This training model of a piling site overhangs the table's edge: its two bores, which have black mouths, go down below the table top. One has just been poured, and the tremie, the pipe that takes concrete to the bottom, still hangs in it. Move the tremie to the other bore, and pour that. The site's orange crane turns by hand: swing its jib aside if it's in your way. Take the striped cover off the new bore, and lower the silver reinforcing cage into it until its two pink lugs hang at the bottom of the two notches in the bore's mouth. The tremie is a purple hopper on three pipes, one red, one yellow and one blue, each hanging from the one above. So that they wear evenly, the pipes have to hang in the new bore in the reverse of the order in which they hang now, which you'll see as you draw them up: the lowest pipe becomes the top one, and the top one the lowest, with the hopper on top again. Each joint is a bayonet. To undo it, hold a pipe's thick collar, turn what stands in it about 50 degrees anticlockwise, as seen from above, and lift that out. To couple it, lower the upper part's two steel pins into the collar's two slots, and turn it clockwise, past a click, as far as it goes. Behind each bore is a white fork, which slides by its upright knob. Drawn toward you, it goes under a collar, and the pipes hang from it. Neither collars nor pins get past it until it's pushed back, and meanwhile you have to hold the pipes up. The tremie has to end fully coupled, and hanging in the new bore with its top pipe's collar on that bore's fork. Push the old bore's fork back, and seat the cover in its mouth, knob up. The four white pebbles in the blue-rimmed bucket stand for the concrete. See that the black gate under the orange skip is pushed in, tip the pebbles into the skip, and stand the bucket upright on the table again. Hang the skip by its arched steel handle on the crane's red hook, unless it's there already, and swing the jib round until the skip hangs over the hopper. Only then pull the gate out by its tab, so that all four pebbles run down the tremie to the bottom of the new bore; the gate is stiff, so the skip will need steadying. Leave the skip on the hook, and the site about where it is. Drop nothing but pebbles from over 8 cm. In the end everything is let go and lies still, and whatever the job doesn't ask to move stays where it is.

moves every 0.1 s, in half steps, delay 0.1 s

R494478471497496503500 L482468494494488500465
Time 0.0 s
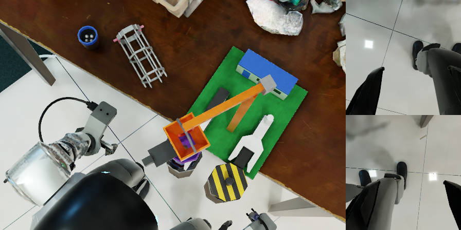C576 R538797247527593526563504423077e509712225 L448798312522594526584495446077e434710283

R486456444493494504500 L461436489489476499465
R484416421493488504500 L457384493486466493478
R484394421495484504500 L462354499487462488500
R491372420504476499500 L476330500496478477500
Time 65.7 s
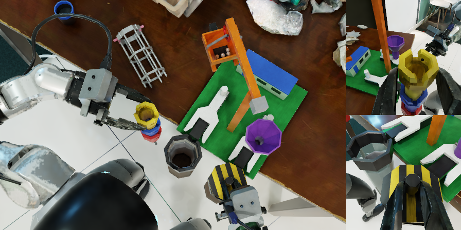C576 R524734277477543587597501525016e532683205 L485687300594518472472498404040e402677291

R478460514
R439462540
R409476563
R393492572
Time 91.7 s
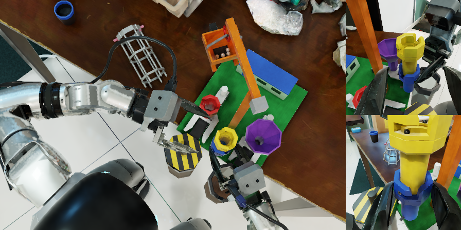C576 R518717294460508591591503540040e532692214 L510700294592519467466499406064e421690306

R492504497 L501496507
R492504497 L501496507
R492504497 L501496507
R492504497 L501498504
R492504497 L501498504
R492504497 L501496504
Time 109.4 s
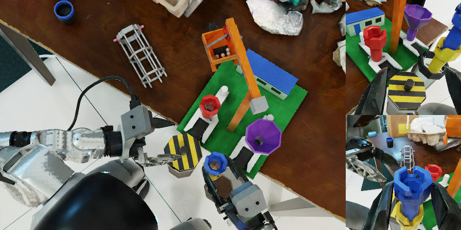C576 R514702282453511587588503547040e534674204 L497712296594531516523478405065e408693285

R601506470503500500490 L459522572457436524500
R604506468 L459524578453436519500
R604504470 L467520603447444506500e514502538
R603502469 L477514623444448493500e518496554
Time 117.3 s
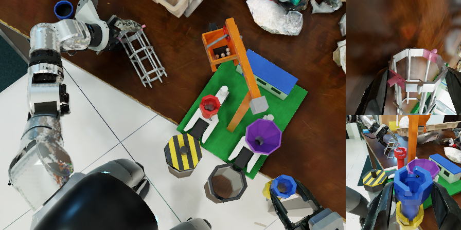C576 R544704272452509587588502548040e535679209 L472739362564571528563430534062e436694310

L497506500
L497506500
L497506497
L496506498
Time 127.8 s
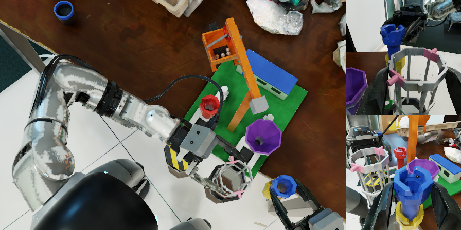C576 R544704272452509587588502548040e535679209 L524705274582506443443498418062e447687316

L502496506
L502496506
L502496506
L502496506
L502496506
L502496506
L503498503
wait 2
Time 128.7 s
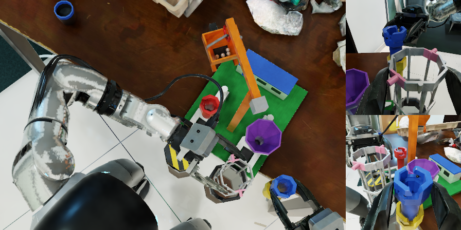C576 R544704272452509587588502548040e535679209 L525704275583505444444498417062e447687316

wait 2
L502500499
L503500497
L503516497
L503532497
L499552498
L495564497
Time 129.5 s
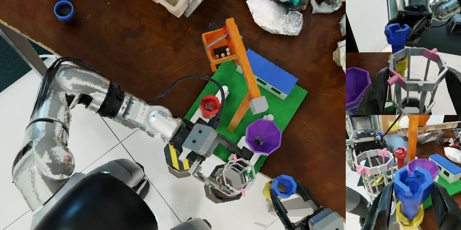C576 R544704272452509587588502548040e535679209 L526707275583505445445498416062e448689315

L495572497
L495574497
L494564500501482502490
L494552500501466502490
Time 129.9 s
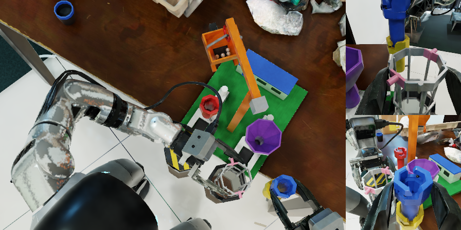C576 R544704272452509587588502548040e535679209 L526718275584504446446497416062e449695310

L495534497503452500490
L496520493502448499490
L496516495503442500490
L496518493503442500490
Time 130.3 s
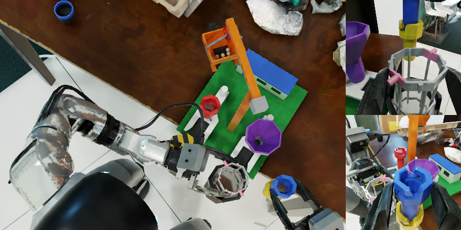C576 R544704272452509587588502548040e535679209 L526724276596505473473497404062e445701304

L496524493504446502490
L495534497504448502490
L495548497505468506490
L492556494505486506490
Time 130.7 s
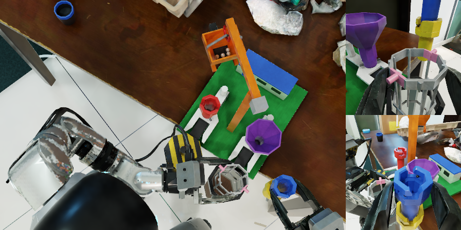C576 R544704272452509587588502548040e535679209 L527727276600504507507497400062e444707296

L492532491
L491522492
L492510488501502502514
L492510491501502504509
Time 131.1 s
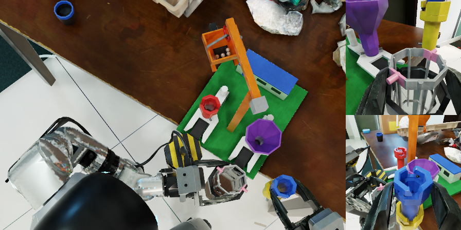C576 R544704272452509587588502548040e535679209 L527731276599504510510499401062e445709292

L492510491501502504507
L493508482500504503500
L494504481
L494506478
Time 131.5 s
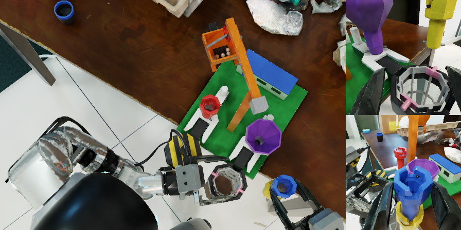C576 R544704272452509587588502548040e535679209 L526732278599505512512500401071e445709292

L493506480500506503500
L493506480500506503500
L493498482501510510500
L494490484502514517500
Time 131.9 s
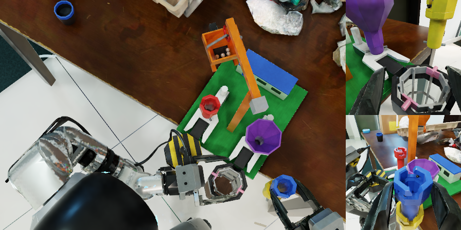C576 R544704272452509587588502548040e535679209 L526732278599505512512501401071e445708293

L491494489503524537500
L487504488503532553500
L484510488504538565460
L481518487504538571460
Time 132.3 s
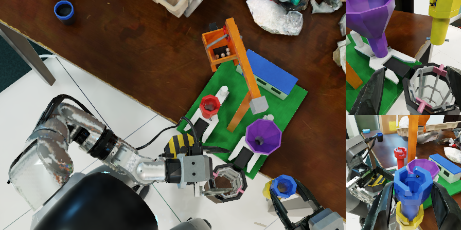C576 R544704272452509587588502548040e535679209 L526730281597525502500507400064e445702304

L476520494506538574460
L473522497506538574463
L472522501507534569475
L470524505507530566493
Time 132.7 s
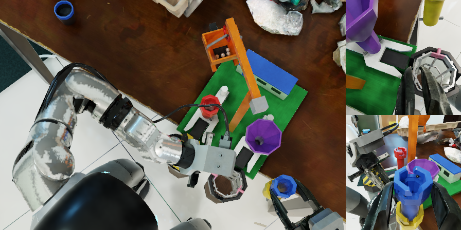C576 R544704272452509587588502548040e535679209 L525730282578560485475508404004e453689314

L475522511506522553500
L479518510503516543500
L484514506501508526500
L490510504501502513500
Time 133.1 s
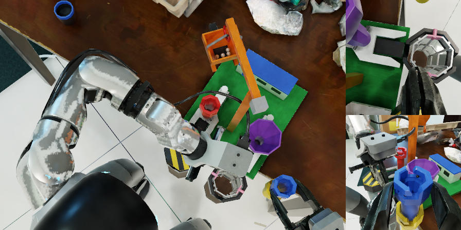C576 R544704272452509587588502548040e535679209 L523732283556579478461502408000e461680316

L491508502
L496504501
L496504501
L496504501
L496504501
L496504501
L496504501
L496504501
L496504501
L497504503
L497504503
L497504503
L497504503
L497504503
L497504503
L497504503
L497504503
L497504503
L497504503
L497504503
L497504503
L498502501
L497504503
L489512502
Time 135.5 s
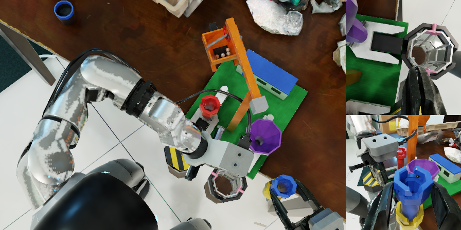C576 R544704272452509587588502548040e535679209 L522732283554581477460501408000e462680316

L482522500
L486524499
L493520498
L500516500
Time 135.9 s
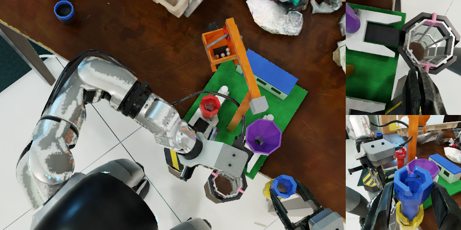C576 R544704272452509587588502548040e535679209 L519736283553582477460500408000e460681316

L500518500
L502512499
L500508500
L490506495501494502500
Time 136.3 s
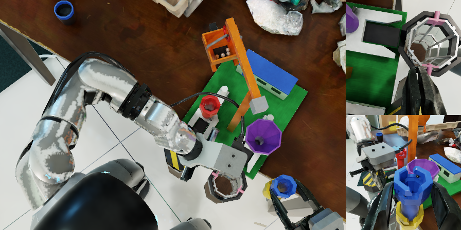C576 R544704272452509587588502548040e535679209 L520737283554581477461501408000e460683316

L482506489501488502500
L477506480500482503500
L475506477500480506500
L476506473498480504500
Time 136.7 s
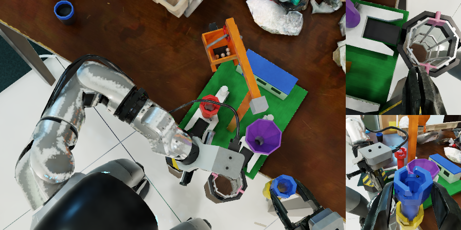C576 R544704272452509587588502548040e535679209 L519737282557580483469503405000e459685315

L478506472498480504500
L481506469498480504500
L484506466497480505500
L485506465497480505500
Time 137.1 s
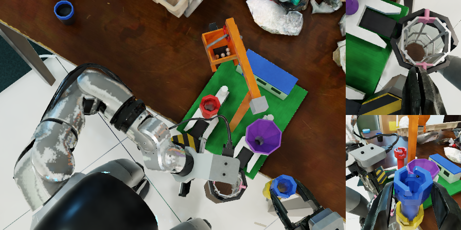C576 R544704272452509587588502548040e535679209 L517737279559581492483503402000e458689313

L490506467497480505500
L494506468497480503500
L497506466495480504500
L502506456491480502500
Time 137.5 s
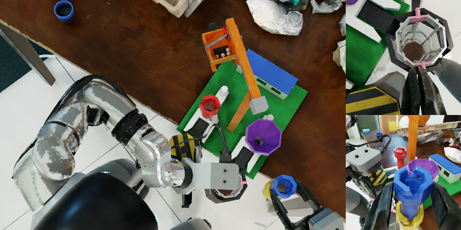C576 R544704272452509587588502548040e535679209 L516737277558581504497506400000e460694309

L506506449489482502500
L512506444486484502500
L516506439484486500500
L510506444483494502500
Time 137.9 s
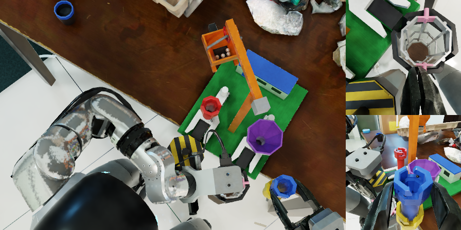C576 R544704272452509587588502548040e535679209 L518737276557581516513511401000e462698304

L500500500500500500500
L500500500500500500500
L492492497494508500500
L489494494
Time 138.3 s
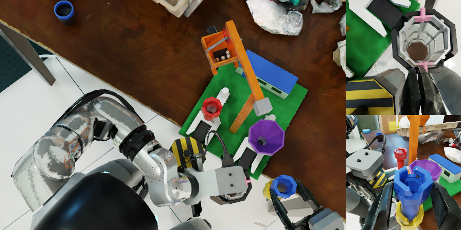C576 R544704272452509587588502548040e535679209 L519737276556581516515509402000e463698303

L493496492e497500500
L502502499500500500500e500502497
L504504502e503502497
L502506499e500502497
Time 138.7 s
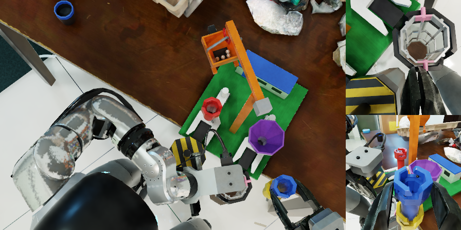C576 R544704272452509587588502548040e535679209 L518737276556581515515508402000e462698304

L500504497
L500502494
L500500494
L499500496
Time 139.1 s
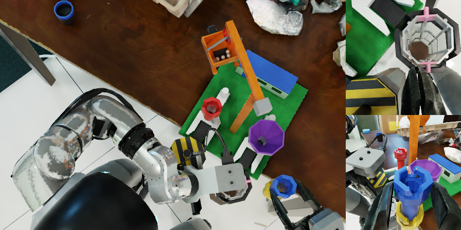C576 R544704272452509587588502548040e535679209 L518737277556582516516508402000e462698304

L498500494
L499500493
L499500493
L499500493
L499500493
L499500493
L499500496
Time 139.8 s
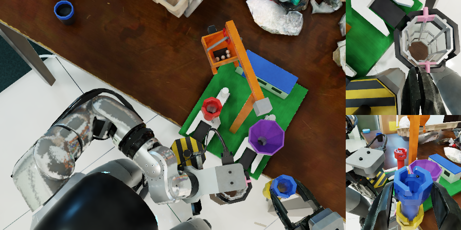C576 R544704272452509587588502548040e535679209 L519737277556581516516508402000e463698304

L499500496
L499500496
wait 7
L497500500496500498500
L495500497492500499500
L496498495486500499500
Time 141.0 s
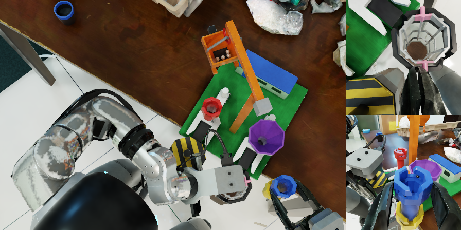C576 R544704272452509587588502548040e535679209 L518737276556581514515507401000e462698304

L499498498489498499500
L500498497492498499500
L500498497
L500500494
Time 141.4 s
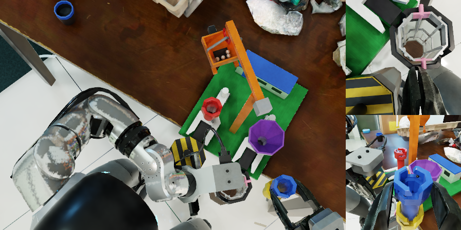C576 R544704272452509587588502548040e535679209 L518737275557582511514503401000e461698304

L500500494
L499500493
L499500496e498512489
L499500493e498512486
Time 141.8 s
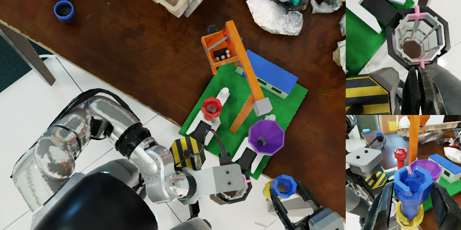C576 R544704272452509587588502548040e535679209 L518737274557582510515501401000e461699304

hold
L504498502
L503500500
L503500497
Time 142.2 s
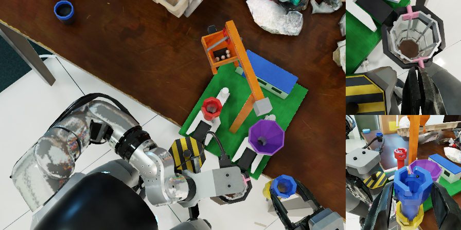C576 R544704272452509587588502548040e535679209 L518737273557582509514501401000e461700302

L503502497
L502502496
L502502496
L500502494
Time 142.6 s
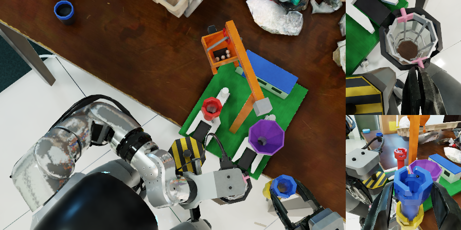C576 R544704272452509587588502548040e535679209 L518737272557582509514501401000e461700302

hold
L500502497
L502502499
L502502496
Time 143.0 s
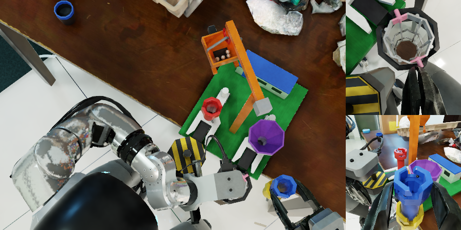C576 R544704272452509587588502548040e535679209 L518737271557582509514501401000e462701301

L502504496e499508487
L503504495e501510486
L504502499
L506500500
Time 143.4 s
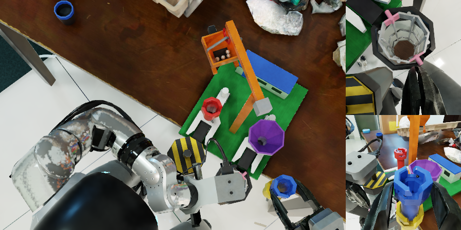C576 R544704272452509587588502548040e535679209 L519737269557582509514501401000e462702299

hold
L504500499
L504500499
L506500498
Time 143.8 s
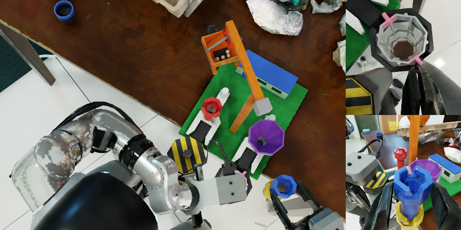C576 R544704272452509587588502548040e535679209 L519737269557582509514501401000e462702299

L504500499
L506500498
L506500498
L506500498
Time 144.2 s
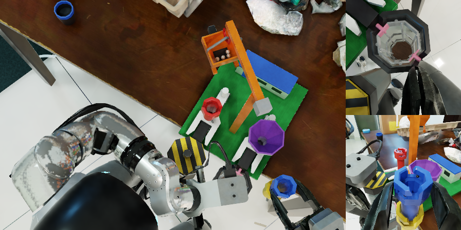C576 R544704272452509587588502548040e535679209 L520737268557582509515500401000e463702298

L506500500
hold
hold
hold
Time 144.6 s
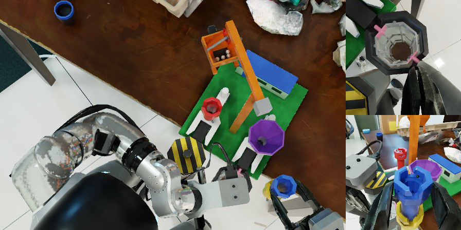C576 R544704272452509587588502548040e535679209 L520737268556582509515501401000e464702297

hold
hold
hold
hold
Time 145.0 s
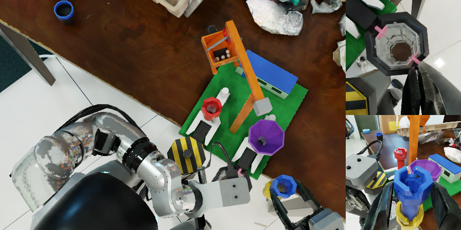C576 R544704272452509587588502548040e535679209 L520737268557582509515501401000e463702298

L496480522499508490500
L493460543499514480500
L475440569495526464500
L463436585495532457500
R474494504500508500490 L451436599493534453540
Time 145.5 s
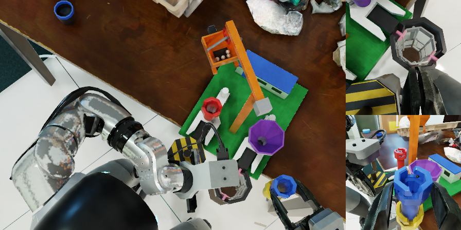C576 R544704272452509587588502548040e535679208 L517732279566575504507499400000e453697307

R448490511500516500490 L451434590491538450540
R414492519503522500490 L464434592491540444540
R400496526506526500490 L470440608496542440534
R411500522506522500490 L482450614497540439521
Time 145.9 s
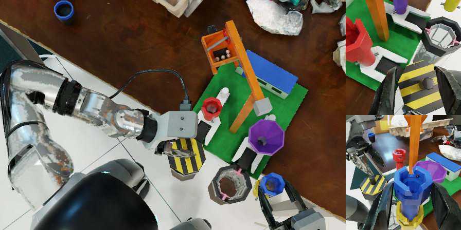C576 R537704273464510593593503536040e533674203 L507724297582555485487493401049e428684314

R427500516506514500490 L483462618500536445509
R457500508504506499490 L498476589501524459500
R474502501 L504492565503512476500
R487502498 L503494534504504489500
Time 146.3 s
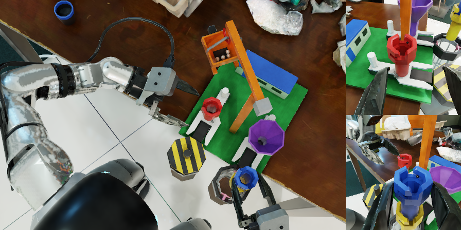C576 R527704276474509596596501526040e532672201 L506719312590528466465497406064e427685313

R487502498 L500496524
R489502496 L496494517
R489502496 L498494515
R490502498 L498492513
